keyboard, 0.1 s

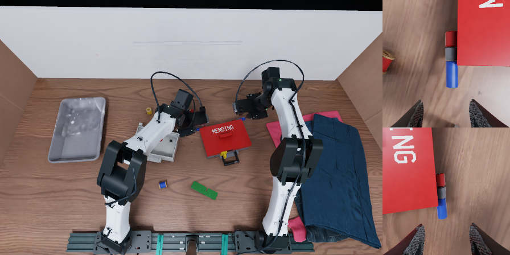R 246 753 448, -27 95 18, -19 -23 95, 36. L 11 784 397, 35 90 27, 25 19 -95, 37. Camera 876, 1 89 45, 100 -1 0

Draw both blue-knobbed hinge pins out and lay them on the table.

R> f3 w1 q1 L> x1
